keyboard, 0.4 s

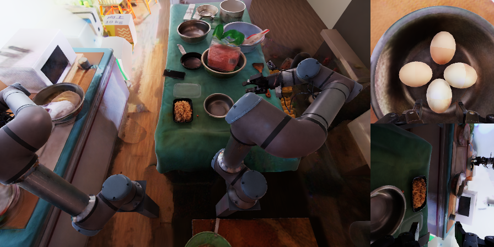R 303 713 666, -85 49 20, -50 -86 -1, 56. L -953 883 507, 0 100 -1, 70 0 71, 53. Camera 1405, -2 85 53, 100 2 0

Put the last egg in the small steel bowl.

L> d3 r71 s1
